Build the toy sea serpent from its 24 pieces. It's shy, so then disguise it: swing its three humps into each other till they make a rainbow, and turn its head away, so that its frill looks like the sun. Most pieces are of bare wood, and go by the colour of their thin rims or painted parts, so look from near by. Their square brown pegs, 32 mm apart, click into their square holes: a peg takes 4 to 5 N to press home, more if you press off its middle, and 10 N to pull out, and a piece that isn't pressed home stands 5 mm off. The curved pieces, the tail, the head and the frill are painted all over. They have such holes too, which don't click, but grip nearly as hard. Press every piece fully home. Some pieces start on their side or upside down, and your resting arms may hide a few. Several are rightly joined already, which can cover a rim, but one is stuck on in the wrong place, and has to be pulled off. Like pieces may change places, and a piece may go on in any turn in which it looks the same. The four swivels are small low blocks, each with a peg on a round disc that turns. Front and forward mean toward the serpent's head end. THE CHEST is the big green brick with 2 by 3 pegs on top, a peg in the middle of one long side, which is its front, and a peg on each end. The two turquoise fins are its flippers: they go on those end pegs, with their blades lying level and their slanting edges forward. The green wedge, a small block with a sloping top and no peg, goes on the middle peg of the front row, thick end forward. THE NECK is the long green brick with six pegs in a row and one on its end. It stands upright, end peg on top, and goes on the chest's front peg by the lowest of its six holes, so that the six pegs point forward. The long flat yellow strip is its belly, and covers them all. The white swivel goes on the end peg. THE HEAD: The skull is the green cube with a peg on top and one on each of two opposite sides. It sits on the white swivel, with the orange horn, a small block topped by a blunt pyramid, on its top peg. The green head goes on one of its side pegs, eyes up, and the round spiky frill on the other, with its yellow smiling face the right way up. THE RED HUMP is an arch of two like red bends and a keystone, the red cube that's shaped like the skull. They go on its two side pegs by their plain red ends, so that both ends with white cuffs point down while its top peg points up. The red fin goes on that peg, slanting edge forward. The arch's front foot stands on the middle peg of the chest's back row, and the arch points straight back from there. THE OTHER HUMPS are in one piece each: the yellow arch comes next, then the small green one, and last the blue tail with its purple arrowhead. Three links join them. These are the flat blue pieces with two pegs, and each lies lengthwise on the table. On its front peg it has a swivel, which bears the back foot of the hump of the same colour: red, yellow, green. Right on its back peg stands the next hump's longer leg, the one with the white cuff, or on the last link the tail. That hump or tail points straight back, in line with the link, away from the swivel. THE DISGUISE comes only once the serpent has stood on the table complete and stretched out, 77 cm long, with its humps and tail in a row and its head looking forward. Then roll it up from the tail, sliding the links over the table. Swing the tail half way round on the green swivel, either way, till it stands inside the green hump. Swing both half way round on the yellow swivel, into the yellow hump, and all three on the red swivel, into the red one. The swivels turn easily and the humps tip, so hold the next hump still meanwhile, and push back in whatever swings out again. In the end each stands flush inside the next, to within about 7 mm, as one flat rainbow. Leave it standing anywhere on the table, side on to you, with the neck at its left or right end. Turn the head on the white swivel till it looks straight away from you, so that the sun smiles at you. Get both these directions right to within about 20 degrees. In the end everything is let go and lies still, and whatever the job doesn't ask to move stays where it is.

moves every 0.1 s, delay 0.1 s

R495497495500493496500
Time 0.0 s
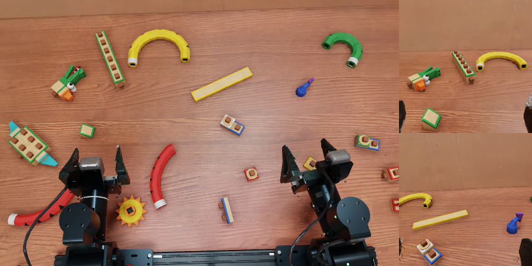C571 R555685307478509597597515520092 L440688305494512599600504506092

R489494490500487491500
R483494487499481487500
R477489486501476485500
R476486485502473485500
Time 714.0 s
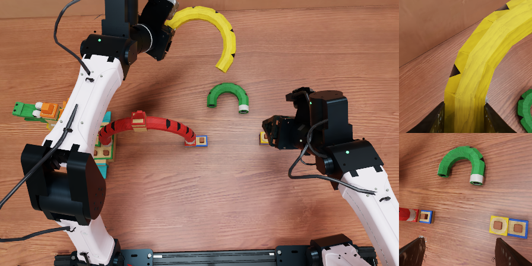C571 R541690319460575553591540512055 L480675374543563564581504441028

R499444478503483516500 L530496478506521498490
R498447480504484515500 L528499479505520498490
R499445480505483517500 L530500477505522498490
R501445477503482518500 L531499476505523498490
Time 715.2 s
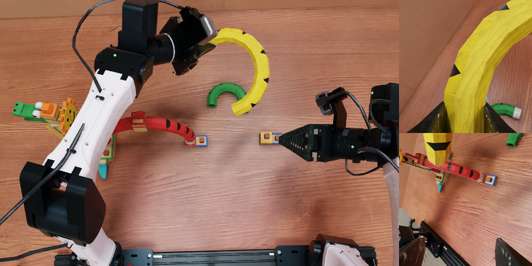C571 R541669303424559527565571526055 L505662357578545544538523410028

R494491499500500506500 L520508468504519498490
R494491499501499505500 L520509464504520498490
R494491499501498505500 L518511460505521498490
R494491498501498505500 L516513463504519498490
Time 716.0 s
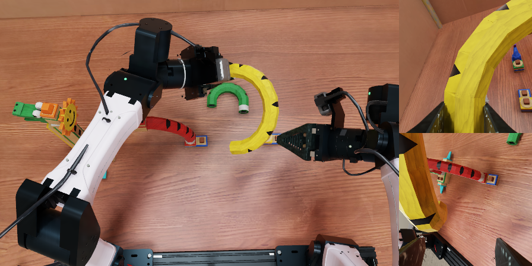C571 R541669303424559528565572524055 L516663336590537522507538408028

R494491498502498505500 L507521475500512499490
R494491498502498505500 L505526481499509499490
R494491498502498504500 L505530482497508499490
R494491498502498504500 L503529484495507499490
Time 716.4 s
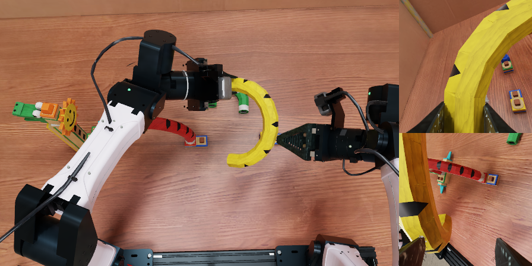C571 R541669303424559527564573523055 L517666332592536518501542409028

R495492499502498504500 L502525486495506499490
R496493499502498503500 L501520488496506499490
R496493499502498503500 L502520491495505500490
R497493499502499503500 L503520493494505500490
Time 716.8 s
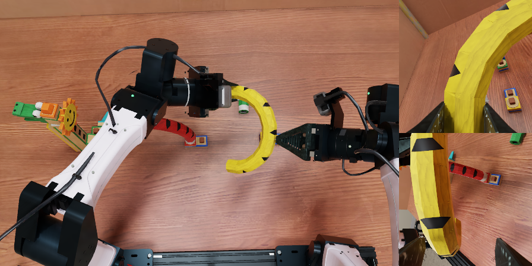C571 R540669303423558527564573524055 L518670330592535516499542409028

R497493499502499503500 L503522495493504500490
R497493499502499503500 L503524497492504501490
R497494499502499503500 L503526497492504501490
R497494499502499503500 L503525497492504501490
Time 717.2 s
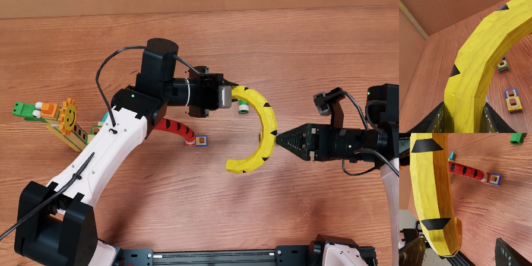C571 R540669303423558527563574524055 L518670330592535516499543410028

R497494499 L503525496492504501490
R498495499 L502523496492504501490
R498495499 L502523496492504501490
R498496499 L503523496492504501490
R498496499 L502523496492504501490
R498496499 L502523496492504501490
R498496498 L502523496492504501490
R498496498 L502523496492504501490
R499496499 L502523496492504500490
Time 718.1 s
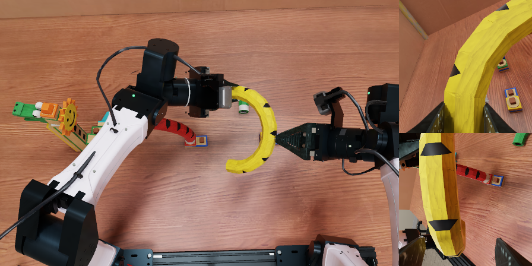C571 R540668303422556527562574525055 L518671330592536514498542409028

R499497499 L502518497494503500490
R499497499 L501514496495503500490
R499497499 L501514497495502500490
R499497499 L501514497495502500490
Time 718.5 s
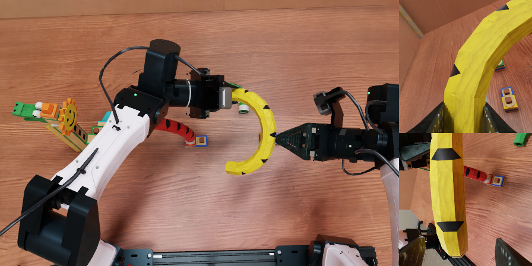C571 R540668303422556527562575525055 L518673330592536513497540409028

R499497499 L501514497495502500490
R499497499 L501514497495502500490
R499498499 L501514497495502500490
L501513497495502500490
L500510497496501500490
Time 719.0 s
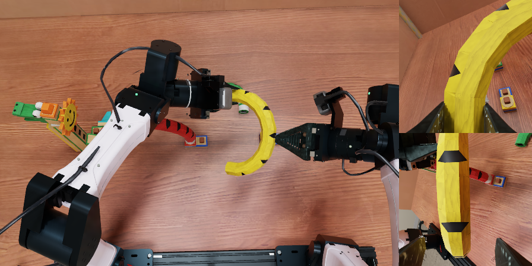C571 R539668303421555527561575525055 L519675330593536511496538408028

L500506498
L500503499
L500503499
L499503499
